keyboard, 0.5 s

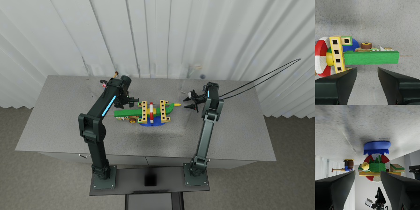R 189 1014 539, -88 48 -5, 3 -4 -100, 48. L -198 889 448, 1 100 -1, -100 1 -4, 39. Camera 1137, -1 89 46, 100 1 0

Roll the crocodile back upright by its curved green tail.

R> a6 f4
